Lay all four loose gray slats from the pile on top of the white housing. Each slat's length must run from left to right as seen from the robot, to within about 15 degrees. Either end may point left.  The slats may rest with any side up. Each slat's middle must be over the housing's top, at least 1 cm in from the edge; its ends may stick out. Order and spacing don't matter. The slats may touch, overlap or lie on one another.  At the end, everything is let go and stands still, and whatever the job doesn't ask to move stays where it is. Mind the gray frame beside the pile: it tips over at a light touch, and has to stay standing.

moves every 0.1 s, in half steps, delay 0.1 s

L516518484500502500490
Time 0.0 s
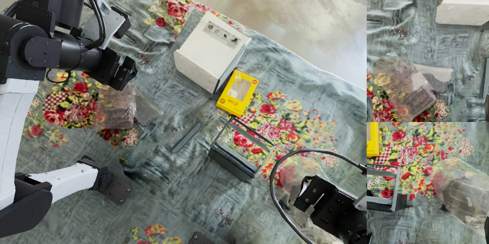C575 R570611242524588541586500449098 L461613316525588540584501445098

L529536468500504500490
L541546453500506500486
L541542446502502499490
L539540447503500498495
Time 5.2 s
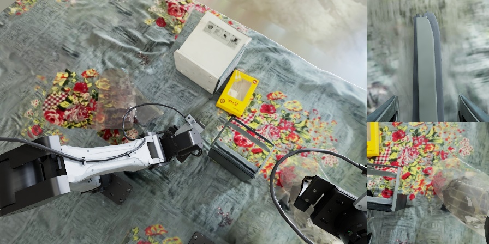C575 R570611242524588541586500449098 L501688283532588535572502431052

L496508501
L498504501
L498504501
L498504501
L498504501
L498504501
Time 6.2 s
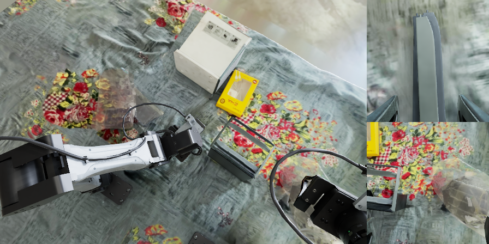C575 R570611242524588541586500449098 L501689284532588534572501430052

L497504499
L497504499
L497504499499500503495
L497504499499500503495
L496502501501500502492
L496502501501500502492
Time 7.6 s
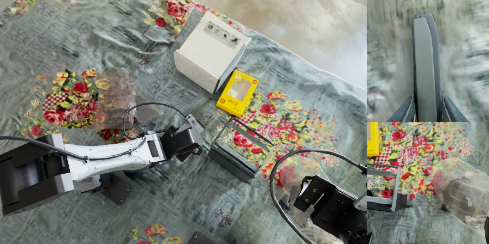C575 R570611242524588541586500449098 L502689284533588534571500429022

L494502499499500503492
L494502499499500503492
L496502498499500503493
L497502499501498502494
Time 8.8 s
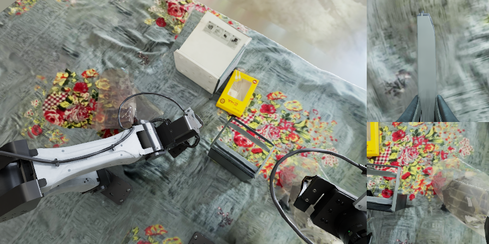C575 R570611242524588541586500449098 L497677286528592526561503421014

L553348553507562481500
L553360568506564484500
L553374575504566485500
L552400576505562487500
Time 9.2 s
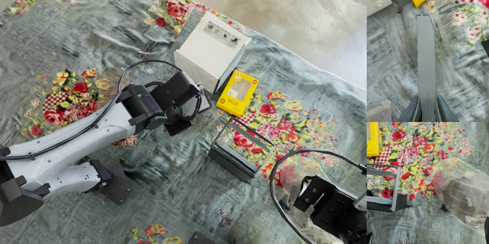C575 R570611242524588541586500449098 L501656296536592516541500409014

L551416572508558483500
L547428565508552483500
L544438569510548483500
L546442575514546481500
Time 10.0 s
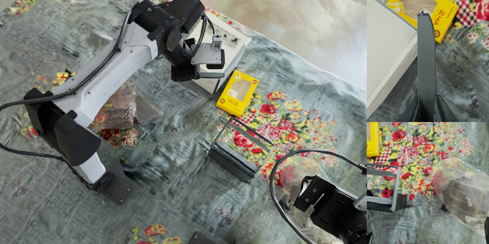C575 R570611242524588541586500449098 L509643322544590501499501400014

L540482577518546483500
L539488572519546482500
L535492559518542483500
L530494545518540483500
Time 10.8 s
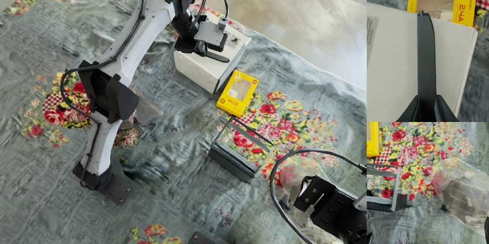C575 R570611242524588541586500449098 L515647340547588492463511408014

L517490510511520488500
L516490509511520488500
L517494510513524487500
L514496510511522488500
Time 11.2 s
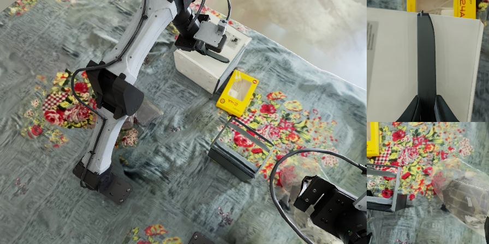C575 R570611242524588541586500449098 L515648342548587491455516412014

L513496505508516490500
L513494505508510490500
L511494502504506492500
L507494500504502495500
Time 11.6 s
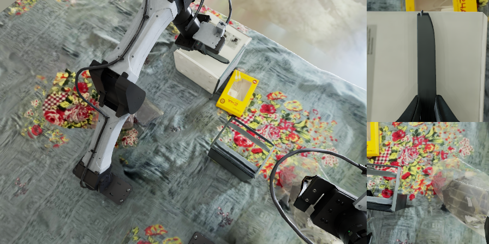C575 R570611242524588541586500449098 L516649343550586490449519416014

L507494500
L507494500
L507494500
L507494500
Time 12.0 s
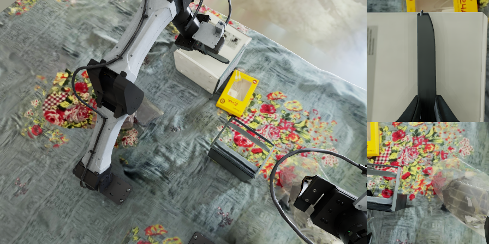C575 R570611242524588541586500449098 L516649343551585490449520417014

L507494500
L507494500
L507494500
L507494500
L507494500
L507494500
L507494500
L503494501
L503494501
L503494501
L503494501
L503494501
L503494501
L503494501
L503494501
L503494501
L503494501
L503492501502500499540
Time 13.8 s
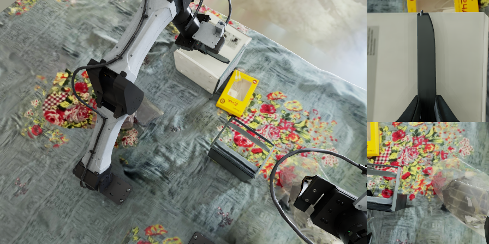C575 R570611242524588541586500449098 L516649344551585490449521417014

L503492501502500499540
L502492499500500500521
L502490499
L501462502507500493500
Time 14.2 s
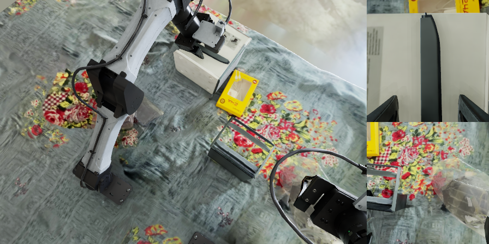C575 R570611242524588541586500449098 L516649344552585491449522417053

L502438506514500485500
L487408487518502483500
L468374466518502483500
L452366450514502485500
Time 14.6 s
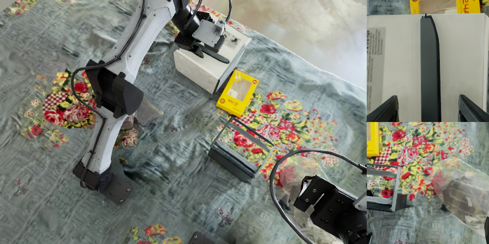C575 R570611242524588541586500449098 L516645343552585492449524417053

L446382442511500488500
L448416441503502493500
L465444456500502493500
L471454461500502493500
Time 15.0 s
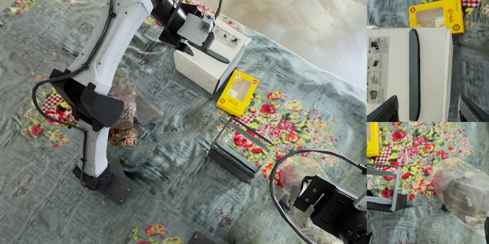C575 R570611242524588541586500449098 L507631336554584496450529419053

L473456463502502492500
L474450462503502491500
L478446467505502489500
L483450471505502489500
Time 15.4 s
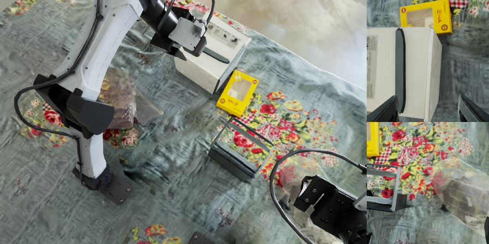C575 R570611242524588541586500449098 L502629331553584495449527418053

L485458474503502491500
L488464475502500492500
L488464475502500492500
L488462475502500492500
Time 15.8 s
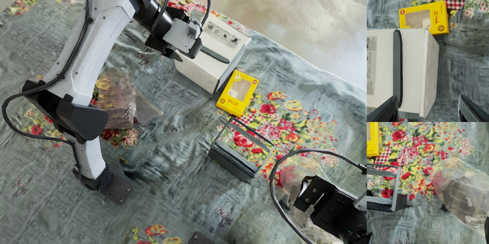C575 R570611242524588541586500449098 L500626328554584496449528419053

L489460476503500491500
L491464480502502492500
L495466482502502492500
L498470487502502492500
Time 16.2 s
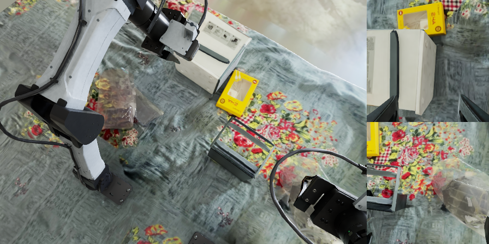C575 R570611242524588541586500449098 L498625327554584495449528418053

L498468489503500491500
L499468488503500491500
L499468488503500491500
L499470488503500491500
L500470490503500491500
L500470490503500491500
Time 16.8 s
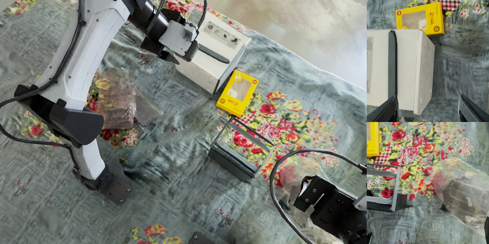C575 R570611242524588541586500449098 L498625326554584495449528418053

L500468490503500491500
L500468490503500491500
L500468490503500491500
L500468490503500491500
L500468490503500491500
L502472492504500492500
L501480494
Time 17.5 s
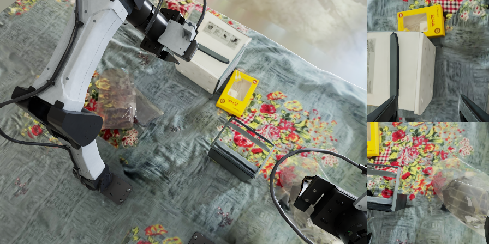C575 R570611242524588541586500449098 L498623326555583496450529419053

L502488499
L501496502
L501496502
L501496502
L501496502
hold
L501496502
L501496502
L501496502
hold
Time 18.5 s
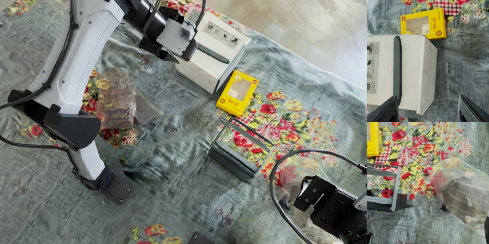C575 R570611242524588541586500449098 L498621325557582497450531419053

hold
hold
hold
hold
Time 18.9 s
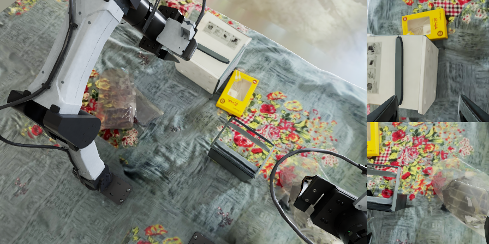C575 R570611242524588541586500449098 L498621325557582497450532419053

hold
hold
hold
hold
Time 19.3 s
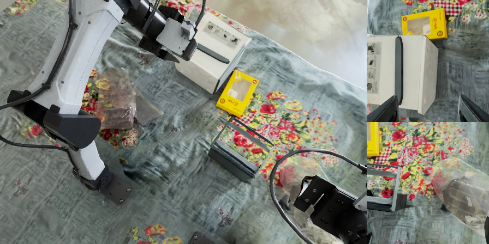C575 R570611242524588541586500449098 L498621325557582497450532419053

hold
hold
hold
hold
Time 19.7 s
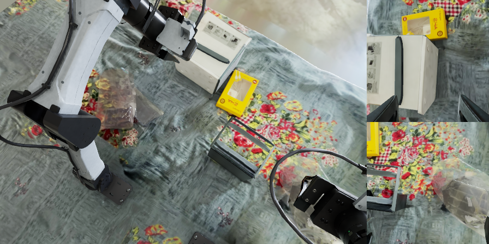C575 R570611242524588541586500449098 L498621325557582497450532419053

hold
hold
hold
hold
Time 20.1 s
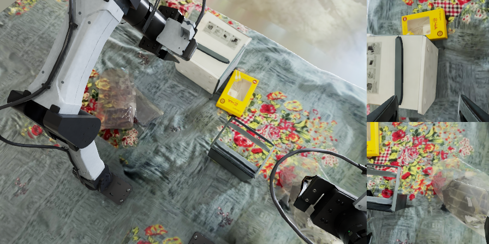C575 R570611242524588541586500449098 L498621325557582497450532419053

done
